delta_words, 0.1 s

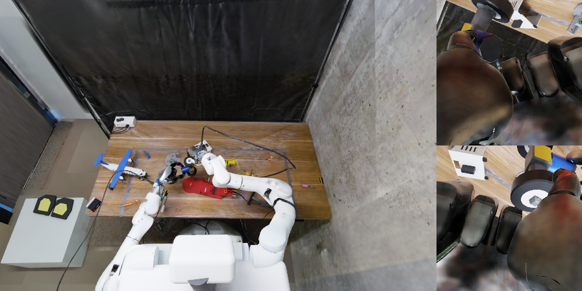R -132 1124 636, -23 97 0, 15 3 -99, 61, tips -34 -127 241, -33 -202 243, -7 -144 142, 13 -146 138, 32 -150 128. L -176 1190 614, 81 46 37, -41 -1 91, 29, tips -33 150 232, -35 190 233, -12 152 144, 5 158 133, 24 162 123. Camera 1373, 2 83 55, 100 -2 0

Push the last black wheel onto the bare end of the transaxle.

R right 1 down 6 tipaway 0 close 43t500500500i500500500 L right 1 near 1 tipaway 0 close 29t500500500m500500500
